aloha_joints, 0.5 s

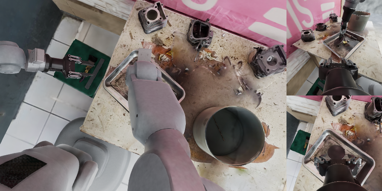R joints -110 -70 50 101 155 -26 14, 494 -170 76, 17 5 -98, 27 -96 0, 100. L joints 115 49 -52 -117 -91 -8 4, 434 45 107, 31 -67 -67, -91 -42 0, 39. Camera 351 -227 876, 9 4 -100, 39 -92 0
[2.011, 0.851, -0.902, -2.041, -1.596, -0.146, 0.073, 0.38, -1.926, -1.214, 0.877, 1.768, 2.709, -0.455, 0.237, 0.99]

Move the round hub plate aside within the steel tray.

[2.012, 0.850, -0.902, -2.041, -1.596, -0.146, 0.073, 0.40, -2.056, -1.202, 0.916, 1.708, 2.664, -0.417, 0.261, 1.00]
